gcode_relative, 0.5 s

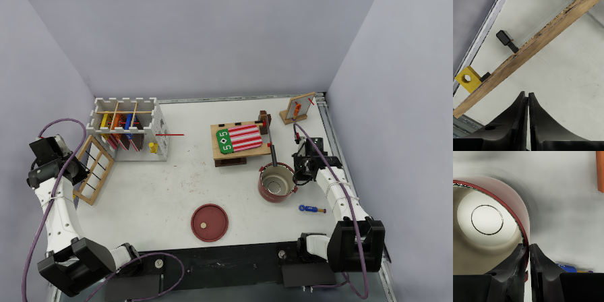R 269 -313 106, 42 4 -91, -3 -100 -5, 3. L 276 460 213, 47 32 -82, 57 -82 0, 0. Camera -99 -21 995, 49 -3 -87, -7 -100 -1

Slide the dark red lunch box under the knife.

T1 G91 G1 X38.5 Y0.9 Z-0.5 A0.0 B0.2 C-0.2 S0.0
T2 G91 G1 X0.0 Y0.0 Z0.0 A0.0 B0.0 C0.0 S0.2
